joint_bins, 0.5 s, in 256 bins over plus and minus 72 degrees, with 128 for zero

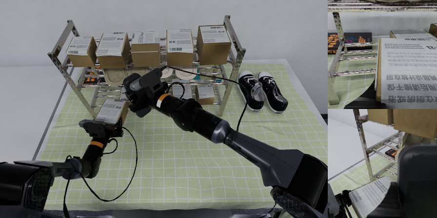R joints 47 102 -87 4 5 1, 384 113 315, 65 70 -31, 72 -69 -7, 62. L joints -9 96 -19 0 -65 0, 383 246 145, 98 -14 -16, -14 -99 0, 77. Camera -5 7 749, 58 3 -82, 0 -100 -3

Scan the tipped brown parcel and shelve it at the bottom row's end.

124 129 133 123 140 132 54 139 140 117 128 127 127 152
